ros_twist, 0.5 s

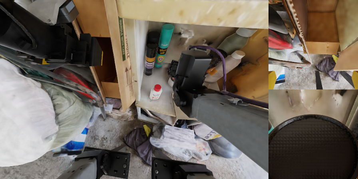R 417 -167 148, 87 -32 -38, -34 -94 0, 63. L 271 189 302, 47 -1 -89, 0 -100 1, 93. Camera 108 12 454, 48 10 -87, 11 -99 -6

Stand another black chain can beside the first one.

right_twist: {linear: {x: 0.016, y: -0.030, z: 0.074}, angular: {x: 0.02, y: -0.12, z: -0.22}}
right_gripper: {position: 0.056}
left_twist: {linear: {x: 0.000, y: 0.000, z: 0.000}, angular: {x: 0.00, y: 0.00, z: 0.00}}
left_gripper: {position: 0.093}
